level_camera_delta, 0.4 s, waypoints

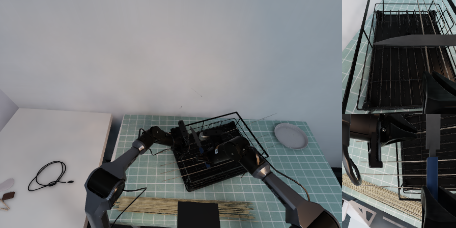R 146 694 327, -29 92 26, 94 23 24, 15. L 82 748 424, 72 67 19, 26 -1 -97, 3. Camera 925, 0 77 63, 100 0 0

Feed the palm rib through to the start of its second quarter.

R499505503499500499485 L499492500500500497497
